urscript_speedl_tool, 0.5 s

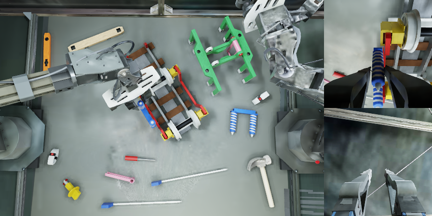R 151 441 326, -27 0 96, -13 -99 -4, 25. L -55 740 105, 12 97 -22, 85 1 53, 16. Camera 845, 1 99 13, 100 -1 0

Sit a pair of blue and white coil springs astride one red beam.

speedl(in_tool([0.000, 0.000, 0.000, 0.00, 0.00, 0.00]), a=5) # right
rq_move(158) # right
speedl(in_tool([0.000, 0.010, 0.021, 0.00, 0.00, 0.00]), a=5) # left
rq_move(255) # left
